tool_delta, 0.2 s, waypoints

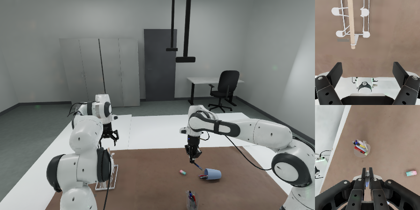R 213 684 817, -5 96 -26, -48 21 85, 9. L -324 639 903, 5 99 -15, 99 -3 13, 88. Camera 976, 0 36 93, 100 0 0

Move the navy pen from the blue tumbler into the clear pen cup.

R522452499494527485491 L500500500500500500501
